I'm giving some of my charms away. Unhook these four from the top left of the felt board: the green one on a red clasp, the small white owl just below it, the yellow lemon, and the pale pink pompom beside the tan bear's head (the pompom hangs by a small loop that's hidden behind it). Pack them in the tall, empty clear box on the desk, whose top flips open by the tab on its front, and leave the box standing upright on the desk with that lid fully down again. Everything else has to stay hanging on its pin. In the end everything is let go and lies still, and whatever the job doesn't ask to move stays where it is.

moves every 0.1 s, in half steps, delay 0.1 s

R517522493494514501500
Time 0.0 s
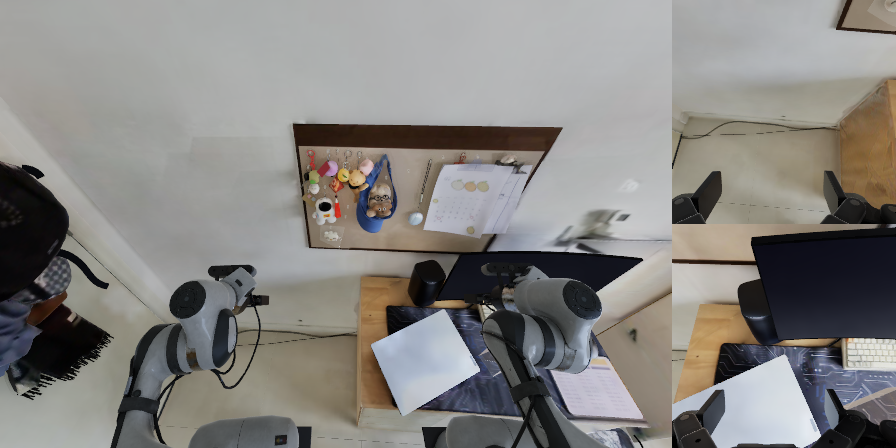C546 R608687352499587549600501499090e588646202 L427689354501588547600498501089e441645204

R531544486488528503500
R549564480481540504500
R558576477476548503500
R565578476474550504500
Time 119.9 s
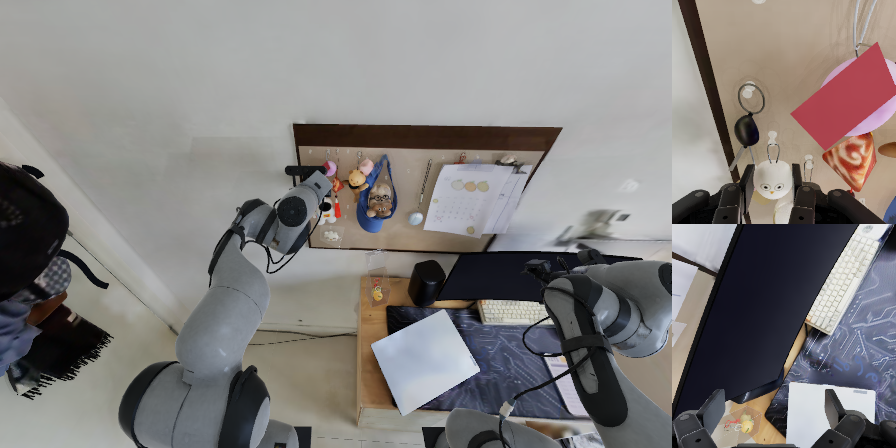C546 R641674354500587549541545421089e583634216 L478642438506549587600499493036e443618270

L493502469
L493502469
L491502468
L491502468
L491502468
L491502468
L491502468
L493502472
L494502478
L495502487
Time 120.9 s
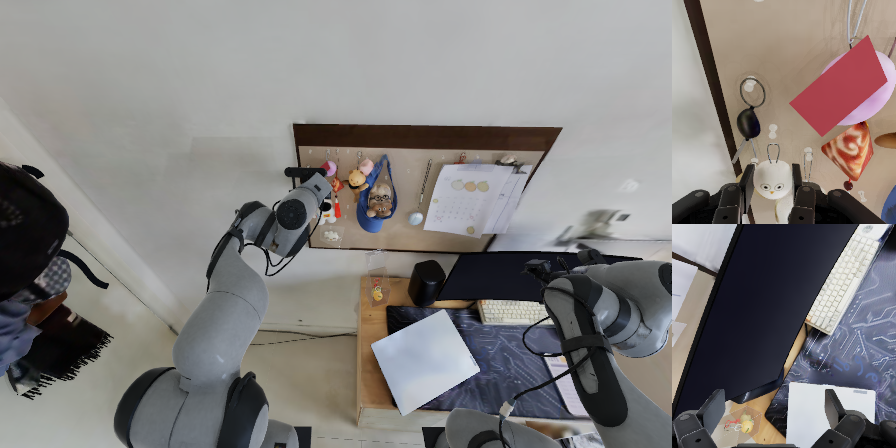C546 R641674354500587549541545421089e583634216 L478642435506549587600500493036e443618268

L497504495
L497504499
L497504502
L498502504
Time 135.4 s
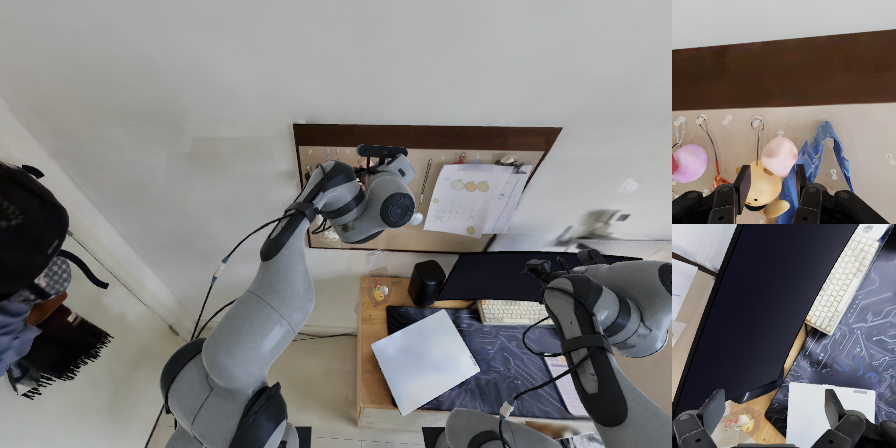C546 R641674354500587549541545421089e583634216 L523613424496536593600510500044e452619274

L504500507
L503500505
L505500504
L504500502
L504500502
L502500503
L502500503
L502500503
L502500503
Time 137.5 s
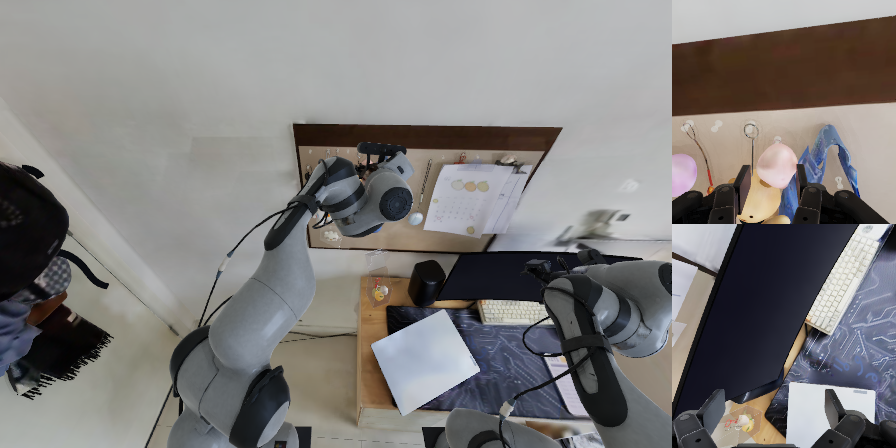C546 R641674354500587549541545421089e583634216 L523616431496537593599512499044e452620281

L501504530
L501502525
L502502522
L502502520
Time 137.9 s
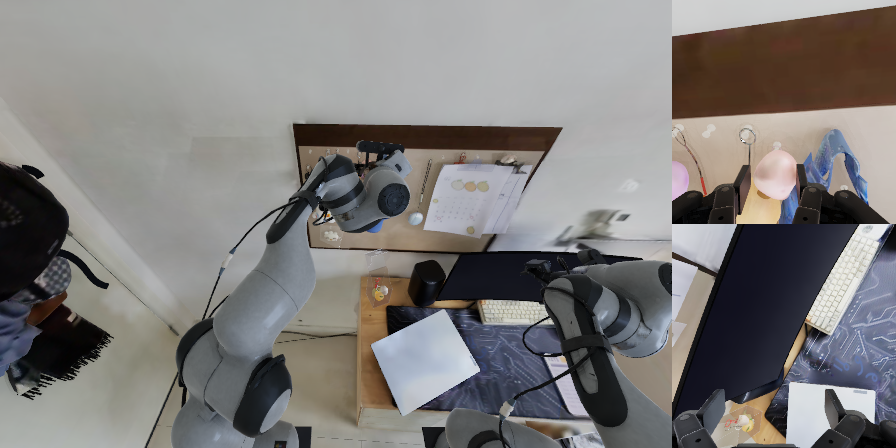C546 R641674354500587549541545421089e583634216 L523617435496537593599513499044e452621285

L502502520
L502502520
L504502514501502495500
L503500510503502494500
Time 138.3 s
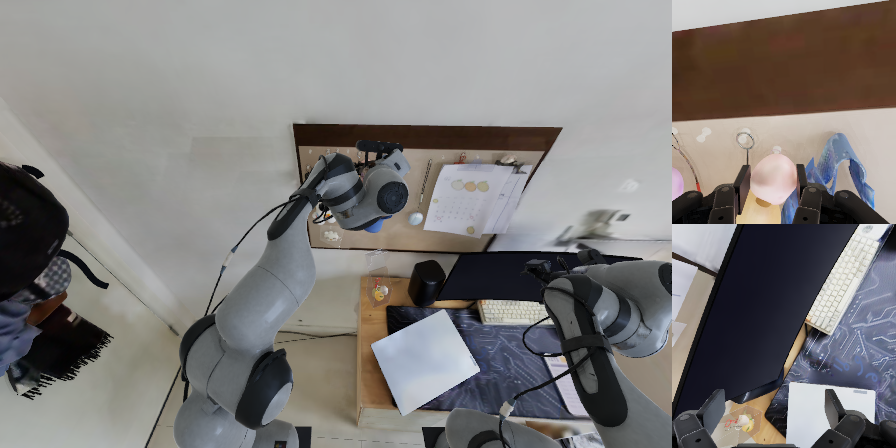C546 R641674354500587549541545421089e583634216 L523618438496538593599513499044e452621287

L503498505504502495500
L504496502
L504496502503502494500
L504498502501500495500
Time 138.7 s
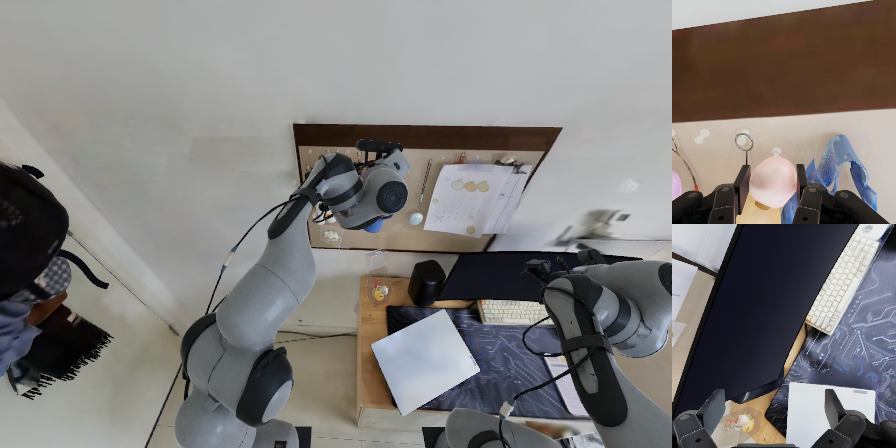C546 R641674354500587549541545421089e583634216 L523618438496537593599513499044e452621287

L504498502501500495500
L504498502501500495500
L504498502501500495500
L504498502501500495500
L504498502
L504498502
hold
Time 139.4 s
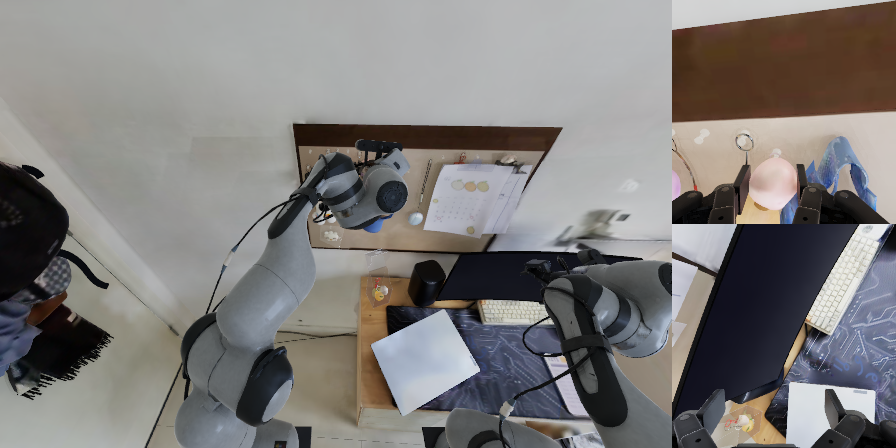C546 R641674354500587549541545421089e583634216 L523618438496537593599511500044e453621288

hold
hold
hold
hold
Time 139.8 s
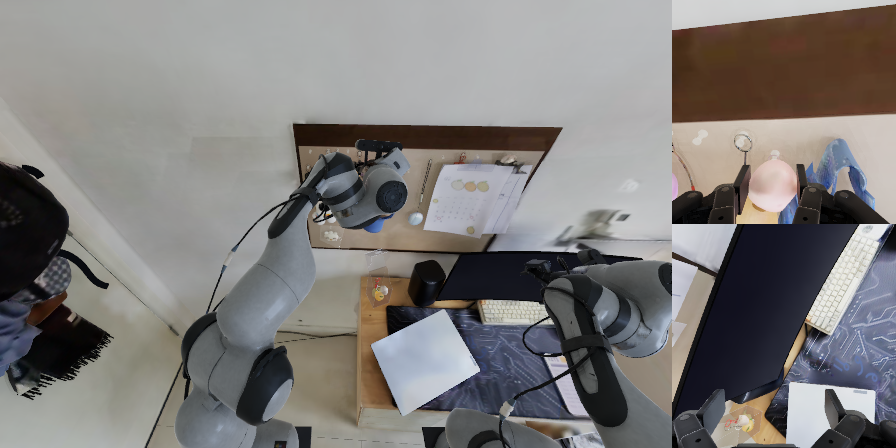C546 R641674354500587549541545421089e583634216 L523618438497537593599510500044e453622288

hold
hold
hold
hold
L497500499500500500460
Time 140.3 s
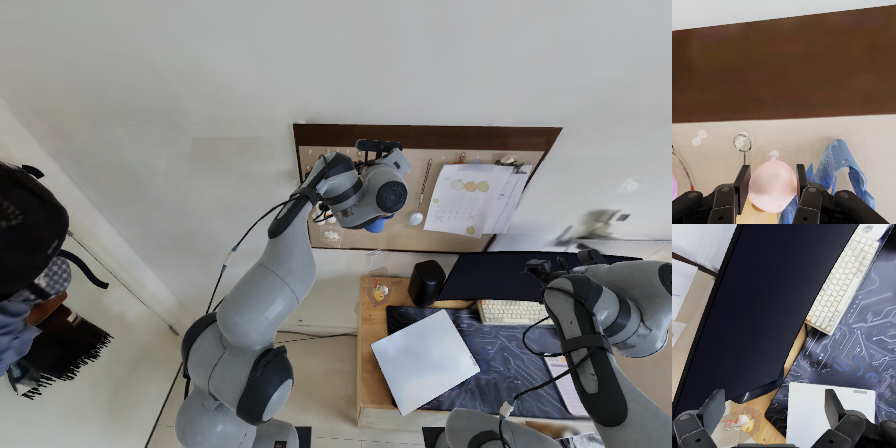C546 R641674354500587549541545421089e583634216 L523618438497537593599510499044e453622288

L497500499500500500460
L497500499500500500460
L497500499500500500465
L497500499500500500465
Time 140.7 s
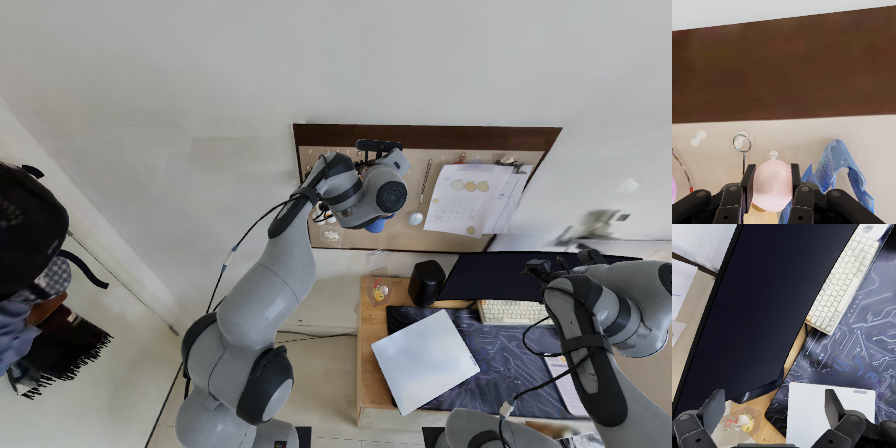C546 R641674354500587549541545421089e583634216 L524618438497537593599510499035e453622288

L497500499500500500465
hold
L496500498
L496502498
L496502498
L496496498
L496492498
L496492498
L496492498
L497494495
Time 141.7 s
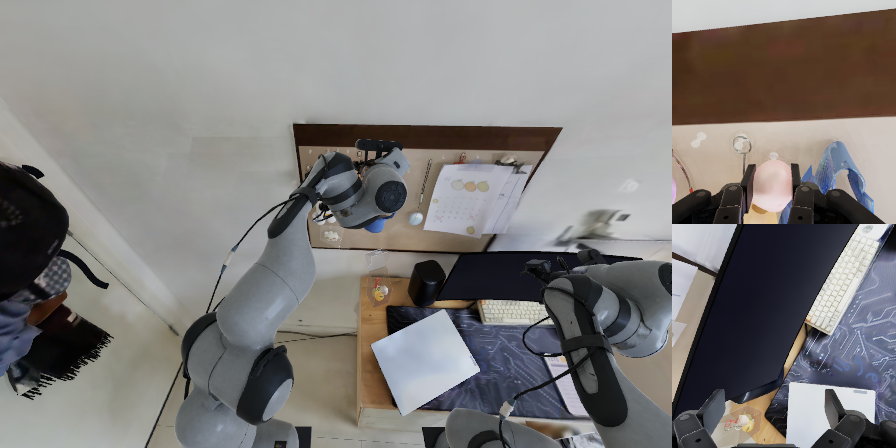C546 R641674354500587549541545421089e583634216 L524617439497536593599510499035e453622288

L496496493
L496498486
L495498480
L496496470
L496494463
L495494461
L496494458
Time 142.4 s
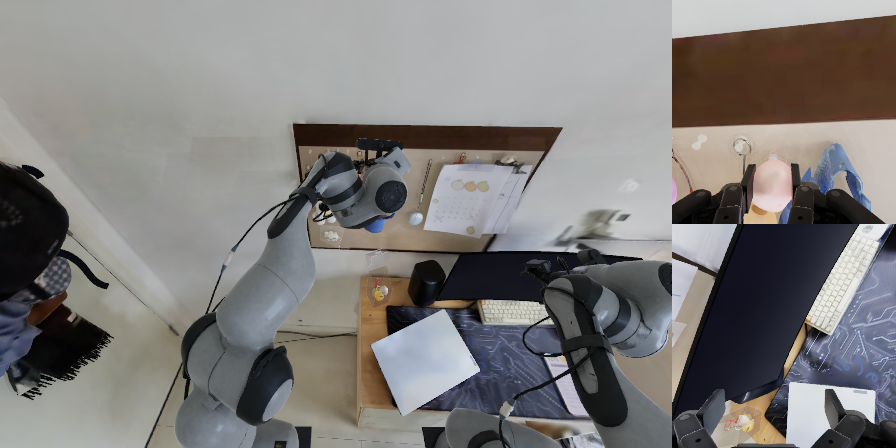C546 R641674354500587549541545421089e583634216 L524616438498536593600510499035e452621287

L497498455
L498498453
L498498450
L498500450
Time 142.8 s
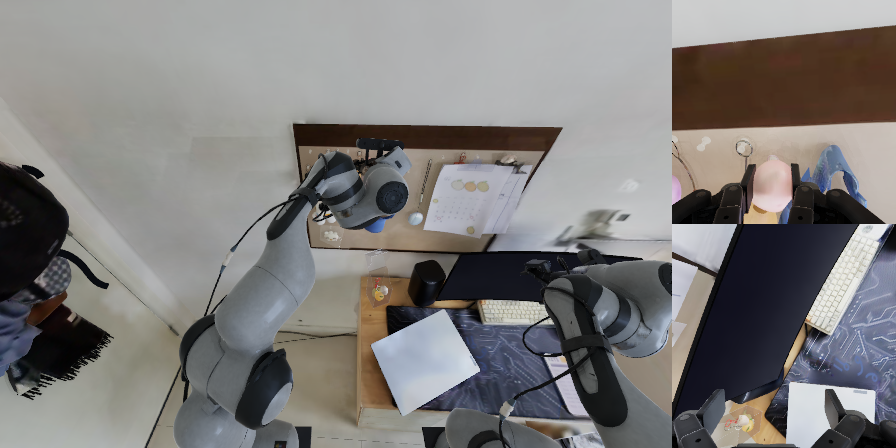C546 R641674354500587549541545421089e583634216 L524614436498535594599510499035e452621286

L499502454
L499506459
L495510464
L491514468
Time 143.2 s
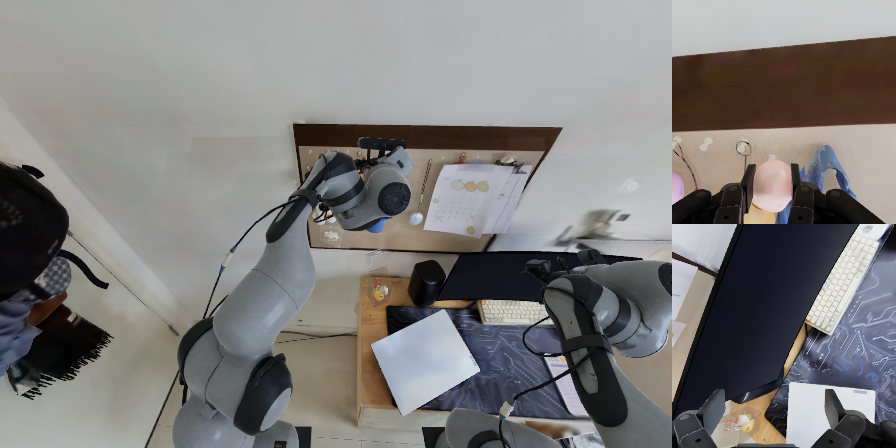C546 R641674354500587549541545421089e583634216 L525613434498534594600510498034e452621285

L490514471
L490514471
L490514471
L490514471
L490514471
L488512472
L488506479
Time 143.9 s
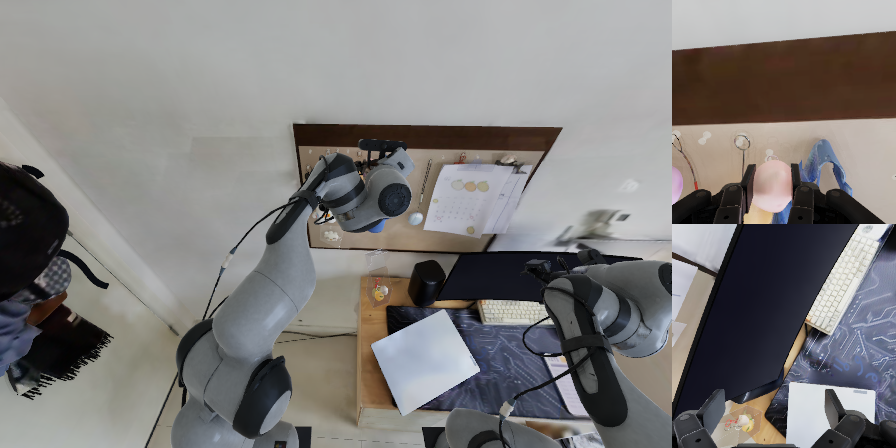C546 R641674354500587549541545421089e583634216 L525614432498536593600509498034e452620283

L487502487
L488502495
L491502501
L492502502
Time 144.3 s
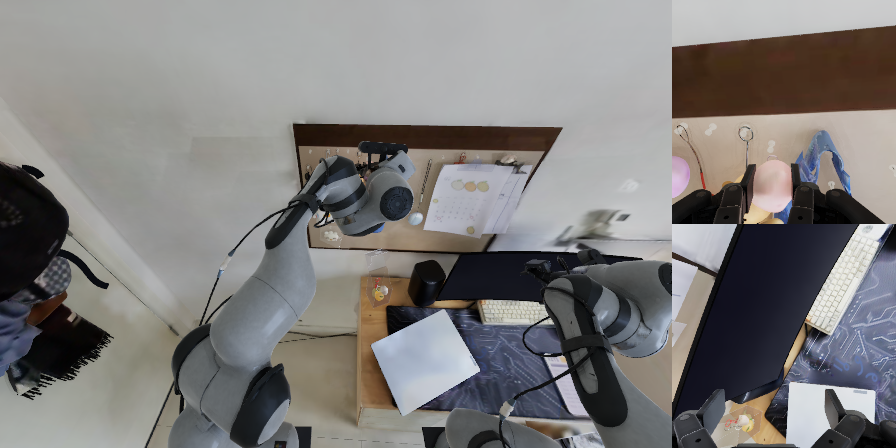C546 R641674354500587549541545421089e583634216 L525614430498536593600510499034e452620281

L492502502
L492502502
L492500502
L492500502
L492500502
L492500502
L494500501
L495500503
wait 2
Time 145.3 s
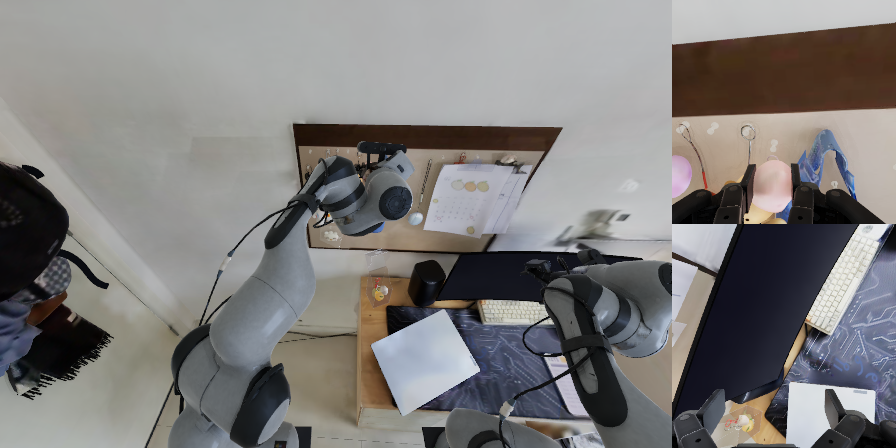C546 R641674354500587549541545421089e583634216 L524615431497537593600510499034e452620279

hold
L495498461
L493496421
L496518391498498501490
L496538375498496501490
L506584392489492497490
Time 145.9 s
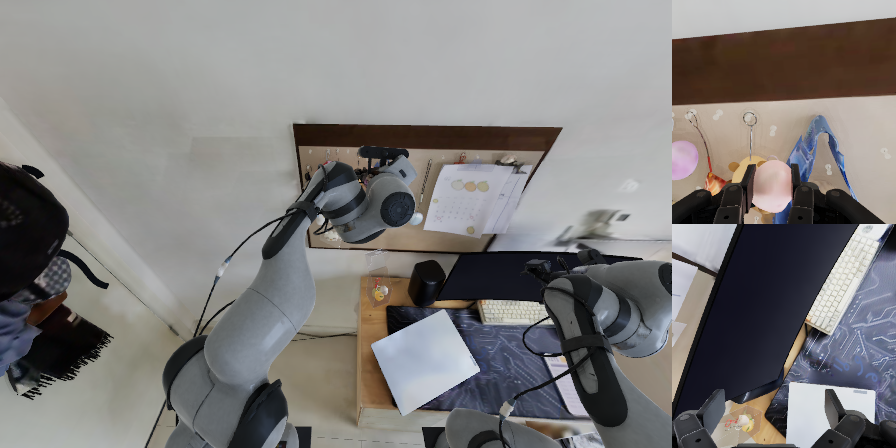C546 R641674354500587549541545421089e583634216 L525616420497539592599510499034e452619272

L517622415482486492490
L526646443476484491490
L538656461475484489490
L545656471475486489490
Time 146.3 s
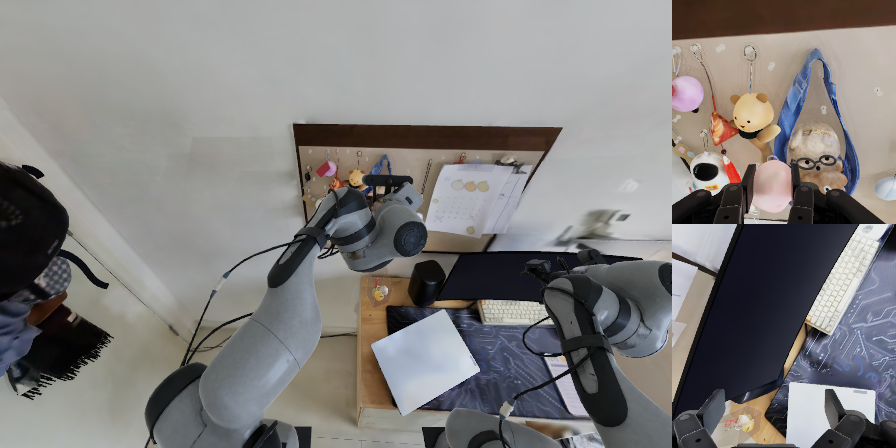C546 R641674354500587549541545421089e583634216 L526635408491548587599509505034e452618263

L551652477474486487490
L558654480473488486490
L563654484473488486490
L563656488473486486490
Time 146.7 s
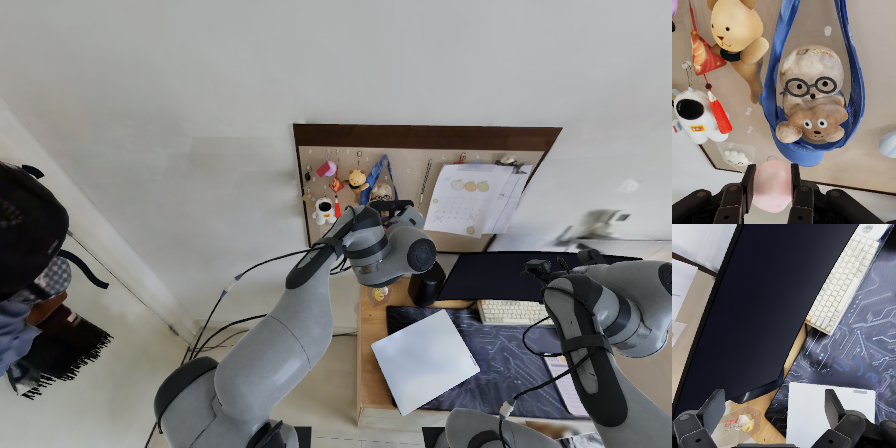C546 R641674354500587549541545421089e583634216 L530658402487559580599506512034e453619266

L563658493471486487490
L562658498474488487490
L560658504478490487490
L557660510481490488490
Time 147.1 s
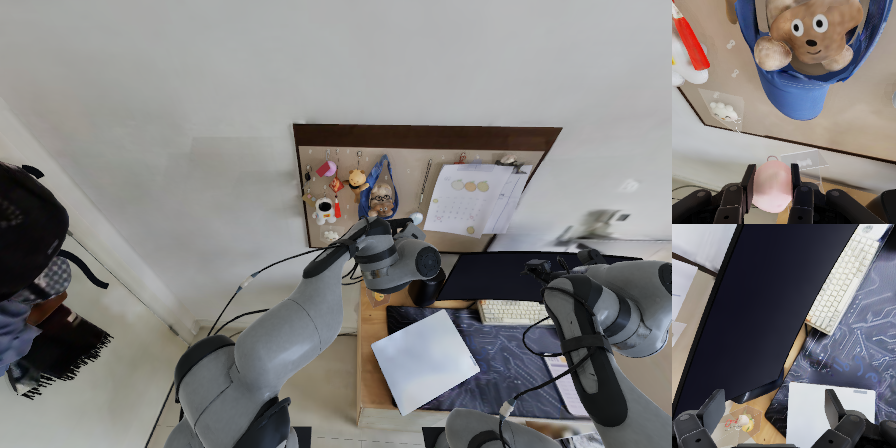C546 R641674354500587549541545421089e583634216 L535682400484570569598504519034e455620276

L553658515485492490490
L553656522486492492490
L555658526488494491490
L556658527488494491490
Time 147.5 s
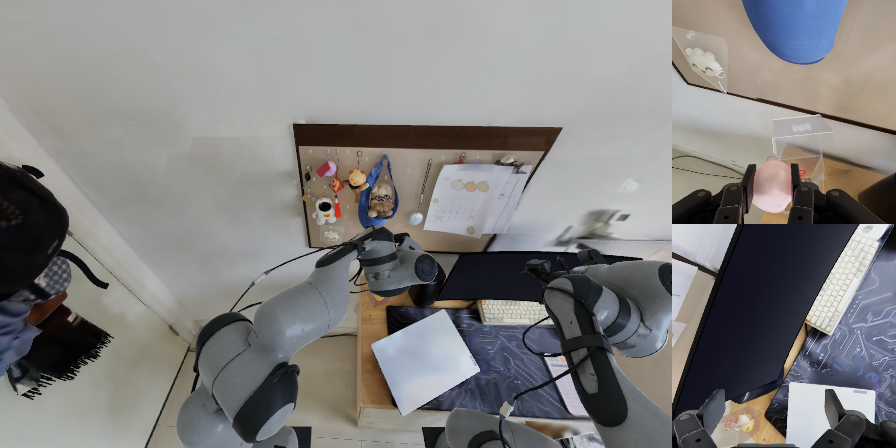C546 R641674354500587549541545421089e583634216 L537706399482577561597504524034e457623288

L558658531488494491490
L555610530492496491490
L552562529498498492490
L548520530502500492490
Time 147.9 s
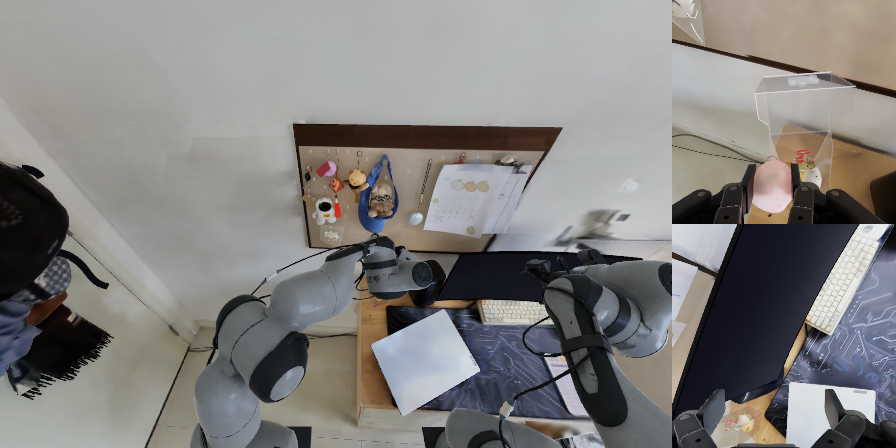C546 R641674354500587549541545421089e583634216 L539726400481582554596505527034e460627299

L542496528508502493490
L538490524508502493490
L536494521509502495490
L535496519507502496490
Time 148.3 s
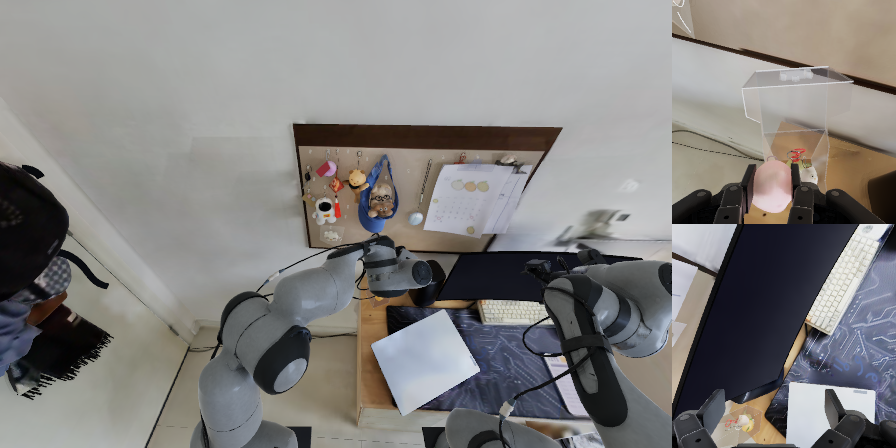C546 R641674354500587549541545421089e583634216 L540726401481582554596504527034e460628301

L535496519507502496490
L535498519507502496490
L533498520507502496490
L533498520507502496490
L533498520507502496490
L533498520507502496490
L533498520506502494490
L531500517504502495490
L524504514
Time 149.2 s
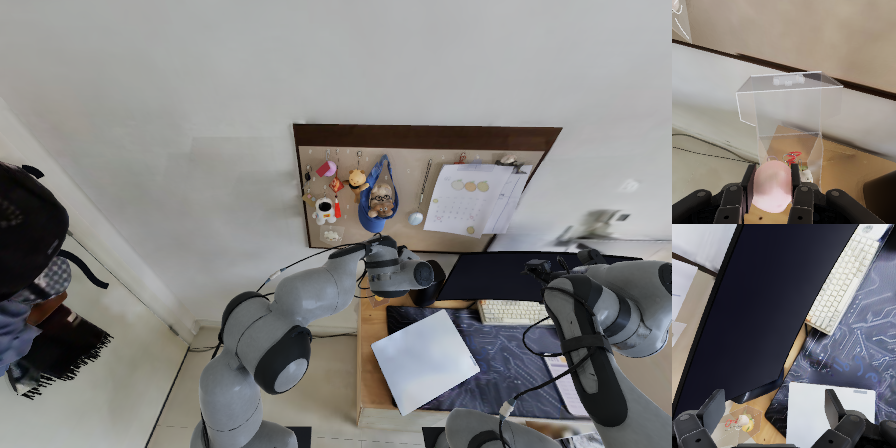C546 R641674354500587549541545421089e583634216 L542725402482581556596503527034e461629302

L517506513
L513506511
L515506510
L514506508
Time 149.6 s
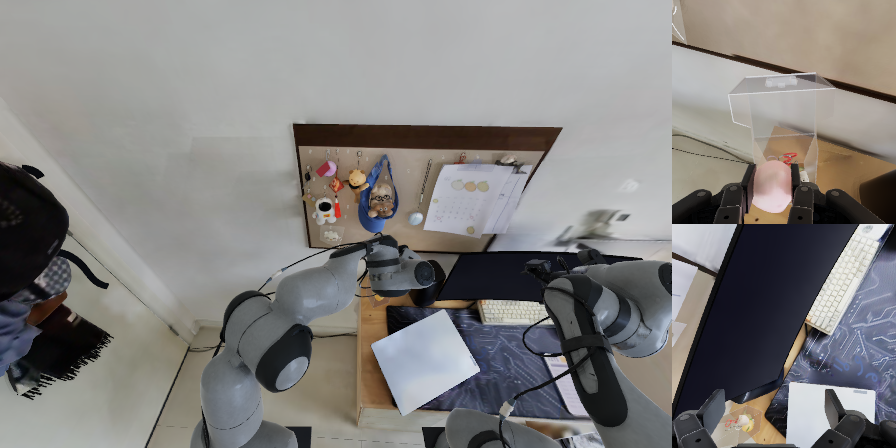C546 R641674354500587549541545421089e583634216 L543725403483581556596502527034e461629303

L513504506
L510502506
L509502504
L506502503
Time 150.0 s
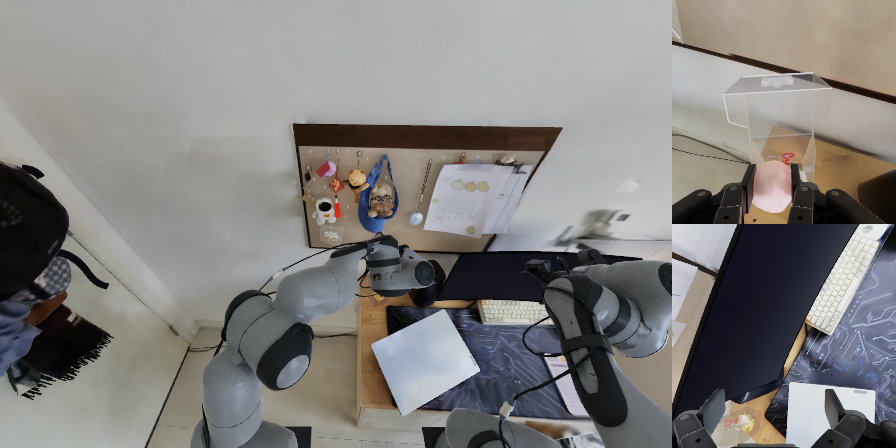C546 R641674354500587549541545421089e583634216 L543725403483581556596502527034e461630303

L506502503
L506502503
L507526512501496497490
L508552521501492497490
L510574524501490497490
L510588524499490498490
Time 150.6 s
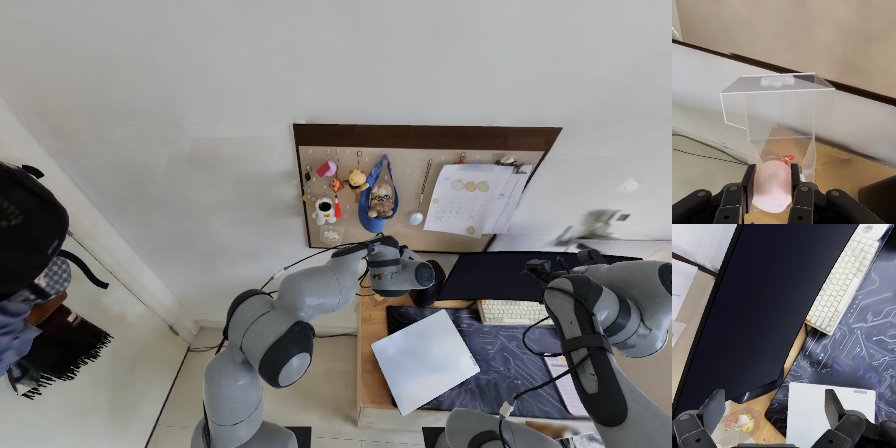C546 R641674354500587549541545421089e583634216 L543730405482580557596501529034e462632306

L511588519499494498490
L510584517
L510572513
L508558509
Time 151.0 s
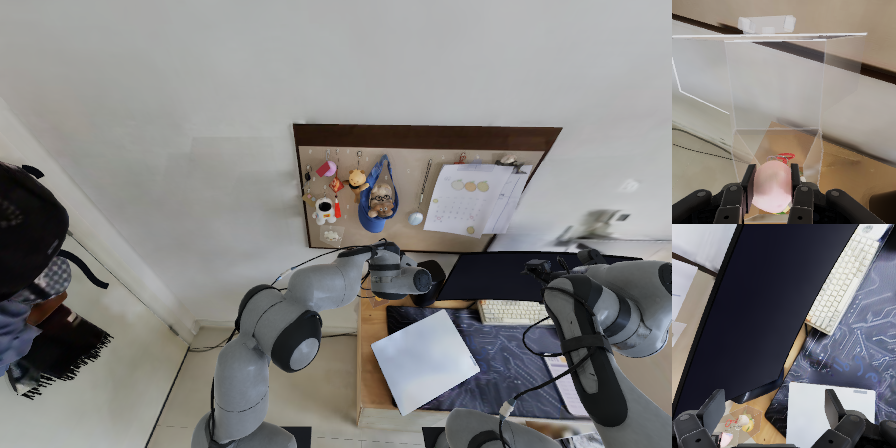C546 R641674354500587549541545421089e583634216 L543743407480581556595501532034e465637312

L509546507
L508526505
L506520503
L506518503
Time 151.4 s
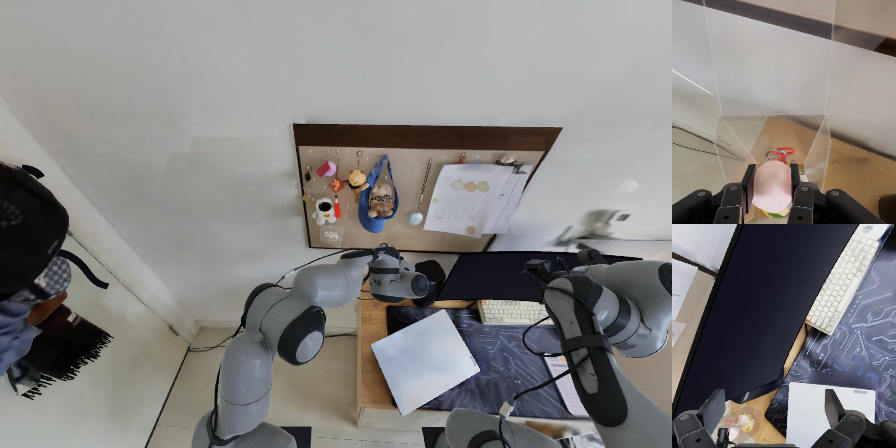C546 R641674354500587549541545421089e583634216 L543750407480581555595501532034e466640315

L505518504
L505520504
L505520504
L506520503
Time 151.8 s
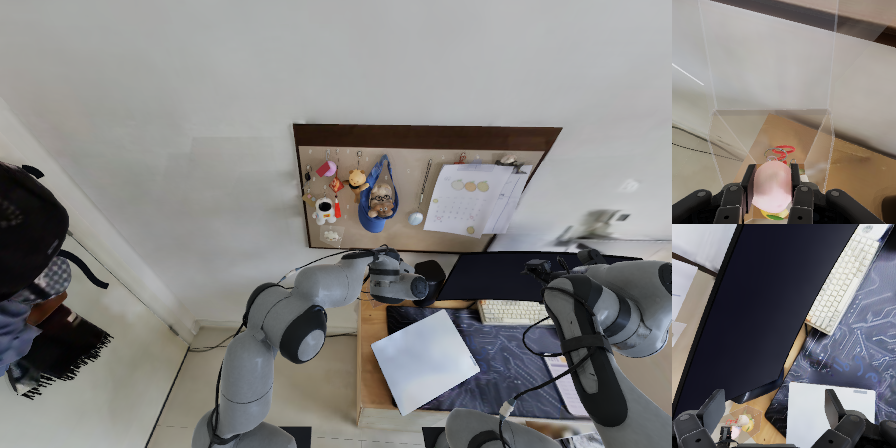C546 R641674354500587549541545421089e583634216 L543752407480581556595501532034e467641316

L506520503
L506514503
L506508503
L506502503
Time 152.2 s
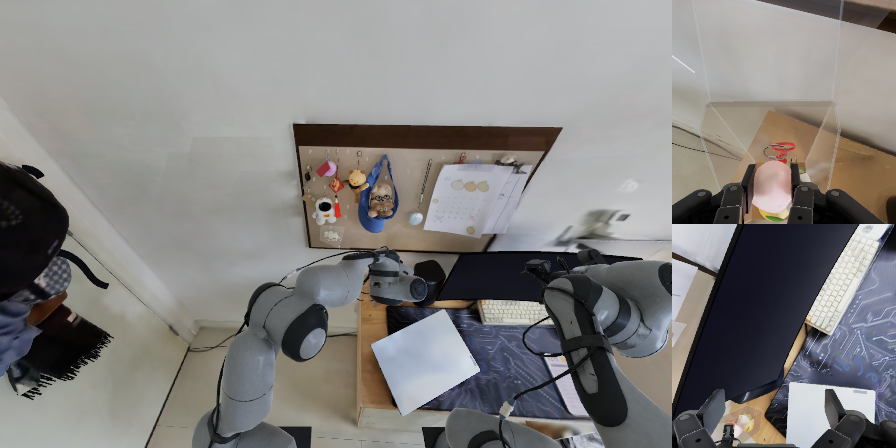C546 R641674354500587549541545421089e583634216 L543755407480581556595501532034e467642317

L506498503
L505498501
hold
hold
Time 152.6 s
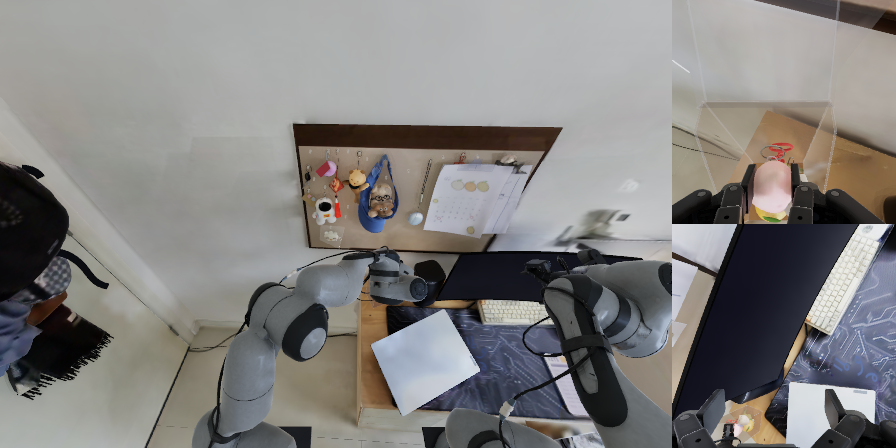C546 R641674354500587549541545421089e583634216 L544755408481581556595500532034e468642317

L500502500500500500514
L500502500500500500512
L500502500500500500512
L500500500500500500506
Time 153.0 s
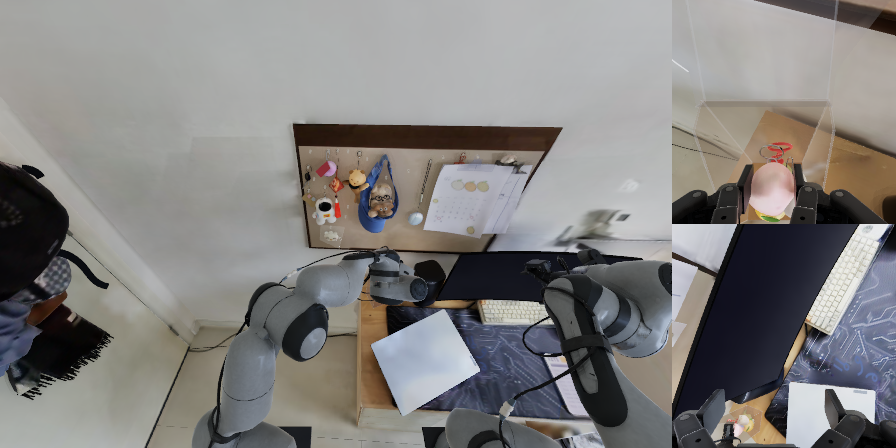C546 R641674354500587549541545421089e583634216 L544755408481581556595500532046e468642317

hold
hold
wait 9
L500472496
L502442492
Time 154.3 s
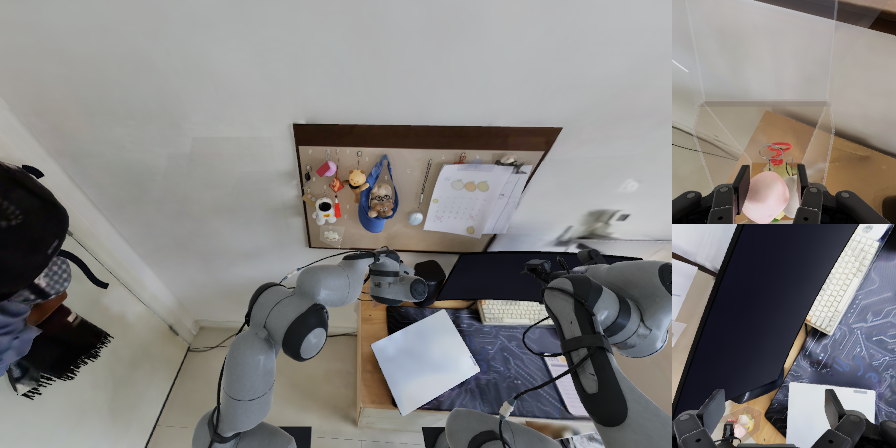C546 R641674354500587549541545421089e583634216 L544755408481581556595500532046e468642317

L503408482498504504500
L500380472496508509500
L494354459494516517500
L489342451494524525500
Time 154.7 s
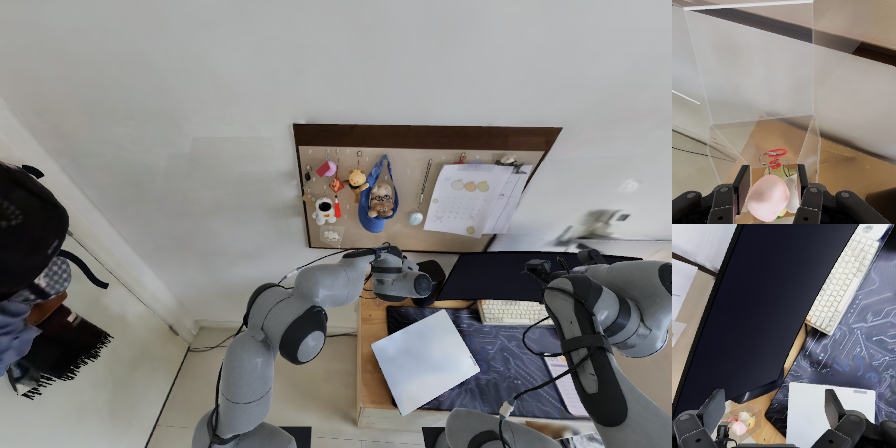C546 R641674354500587549541545421089e583634216 L548743407482580557596501528045e467639314

L484372454491532531500
L478406462491536536500
L474442469487538538500
L475462473486538539500
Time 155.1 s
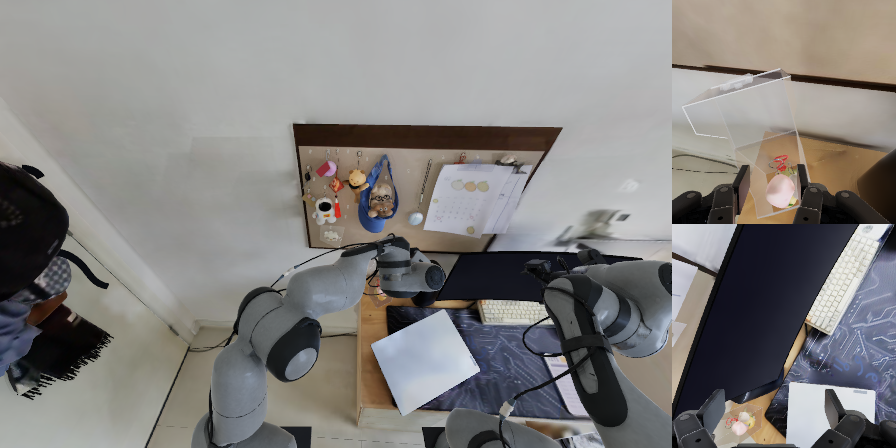C546 R641674354500587549541545421089e583634216 L549725404481578560598516511045e465633307

L476468475486540539500
L477462477486540539500
L480456477486540539495
L480450477488540539495
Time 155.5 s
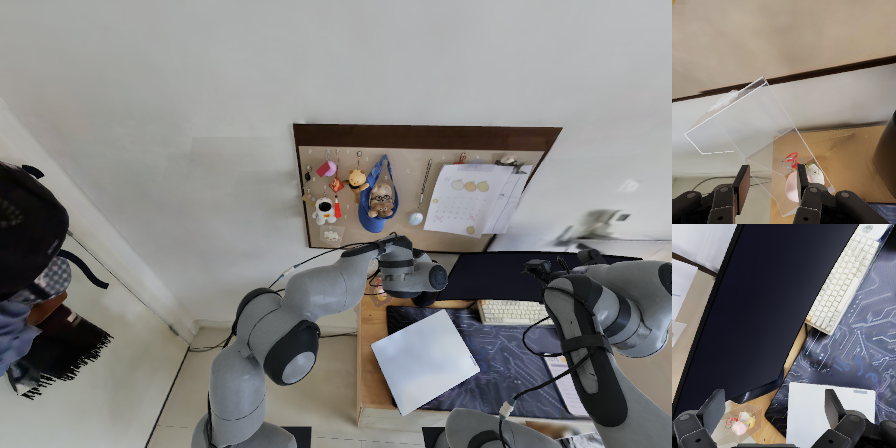C546 R641674354500587549541545421089e583634216 L549722403480577560594533489045e464632305

L480450477488540539494
L480452477488540539500
L477454481488538539500
L475454482488538539500
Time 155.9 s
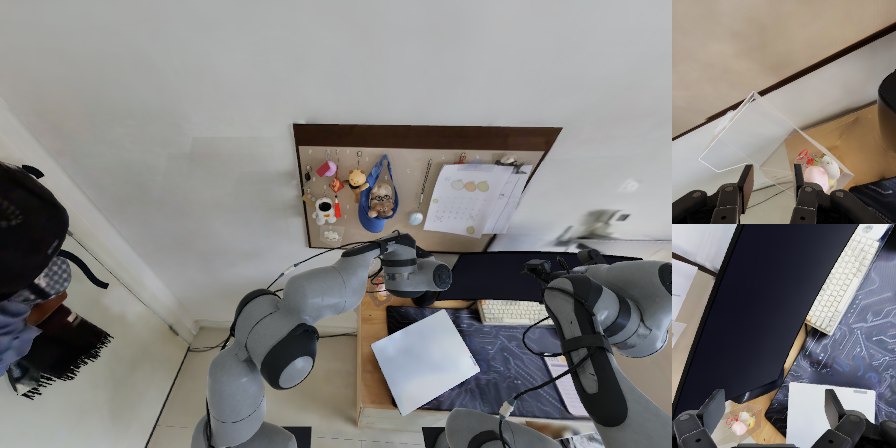C546 R641674354500587549541545421089e583634216 L549716403479576562582548468039e464631304

L476458486488540539500
L477460488488540539500
L475460496488540539500
L472458503488540539500
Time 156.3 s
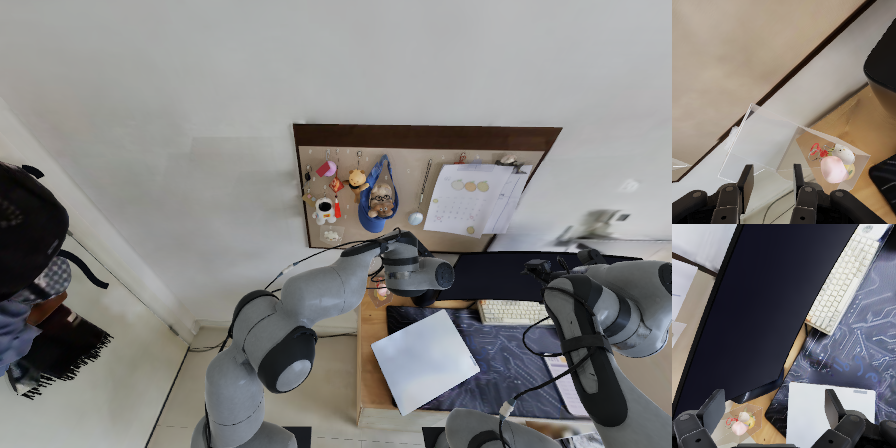C546 R641674354500587549541545421089e583634216 L549712403479575563564559451039e463630303

L468458517490540538500e491486477
L464462526491542540500e490488483
L464466533491542540500
L469470537492542537500
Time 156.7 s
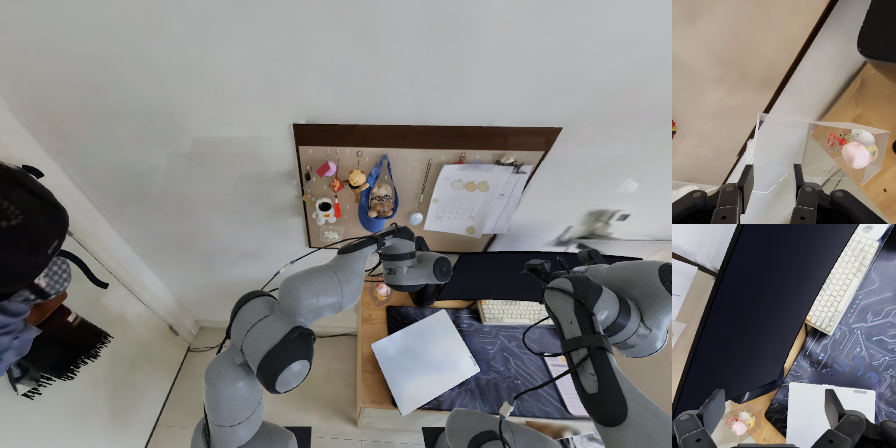C546 R641674354500587549541545421089e583634216 L546708408478574563540566437039e463630303

L476476526495530526500
L482482513498520515500
L488488503499510510500
L491490496500508507500
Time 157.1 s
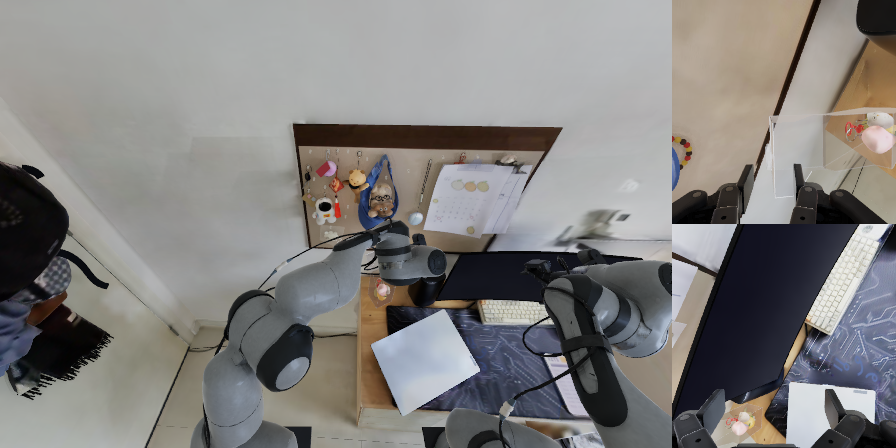C546 R641674354500587549541545421089e583634216 L544706412478573564527568431039e462630303

L491490496499506505500
L490490494500504504500
L490490494
L490490494
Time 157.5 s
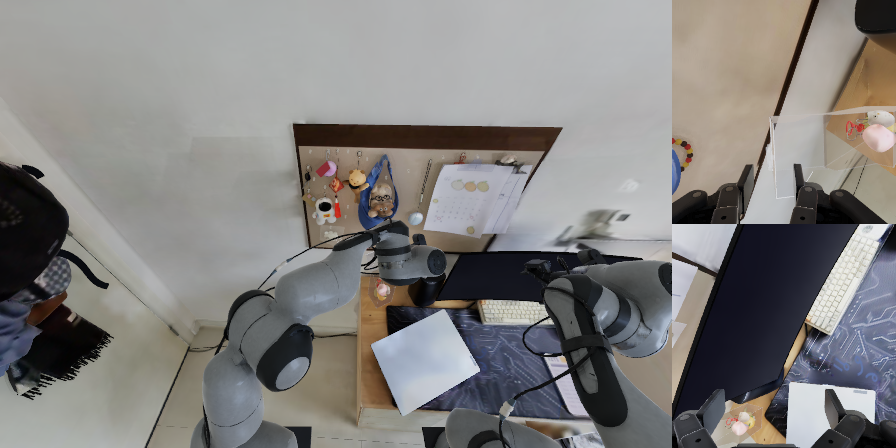C546 R641674354500587549541545421089e583634216 L544706412478573564526568431039e462630303

L490490494
L490490494
L490490494
L490492494
L491494493
L491500493
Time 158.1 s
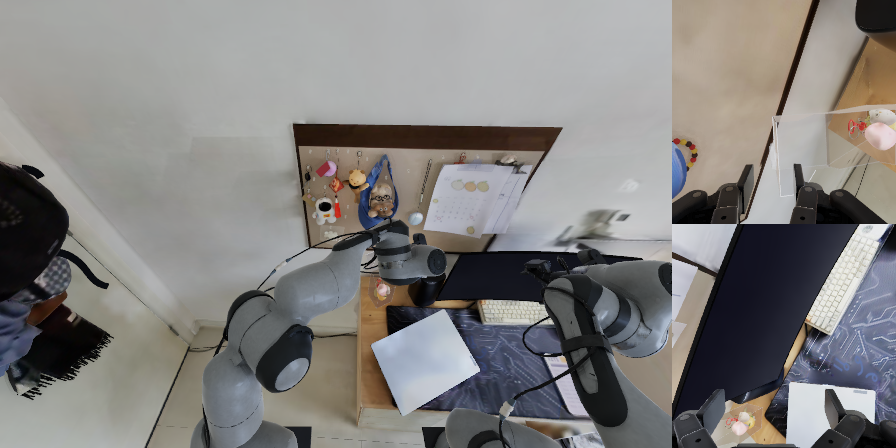C546 R641674354500587549541545421089e583634216 L544705412478573565524569431039e462629302

L494504494
L496506493
L497506495
L497506495
L497504495
L497504495
L497504495
L497504495
L497504495
L497504495
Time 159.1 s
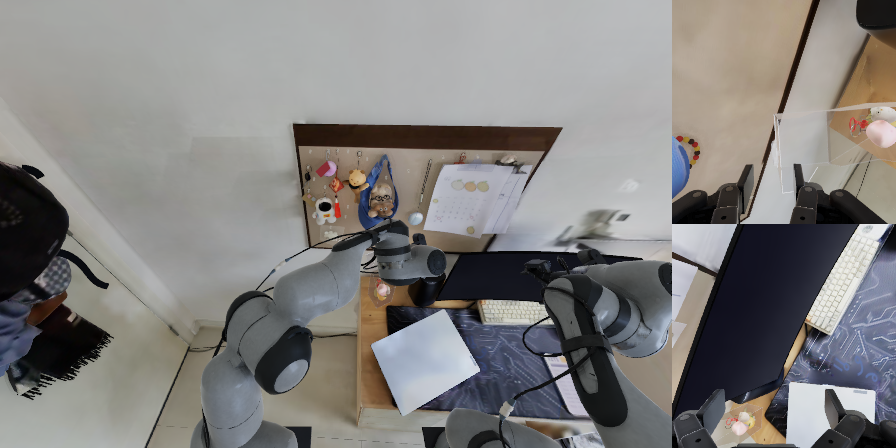C546 R641674354500587549541545421089e583634216 L543705411478573565523569431039e461629302

L498504497
L500502496
hold
hold
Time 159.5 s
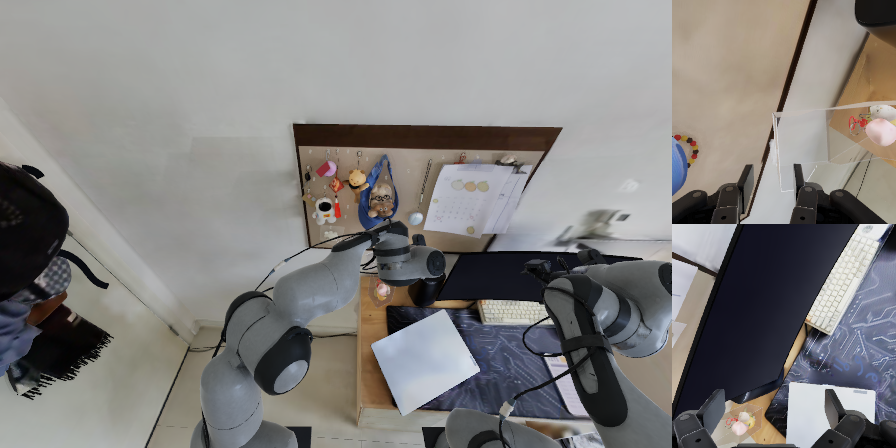C546 R641674354500587549541545421089e583634216 L543705411478572565523569431039e461629302

hold
L500516512496496498500
L498530524495492496500
L498544536492490495500
L501558546491488493500
L509566543488488491491
L520566542487488489491
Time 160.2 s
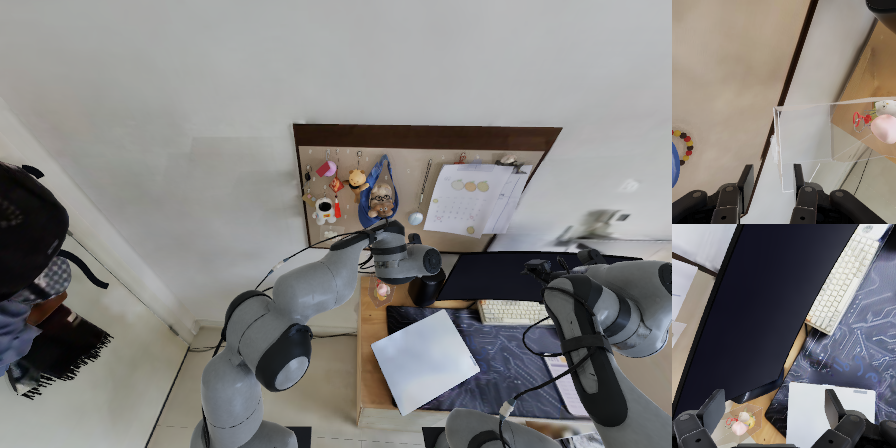C546 R641674354500587549541545421089e583634216 L539709414476574563525568431038e461630304

L530554519487490489489
L536540497487492489500
L541528478488492491500
L544516465489494493500
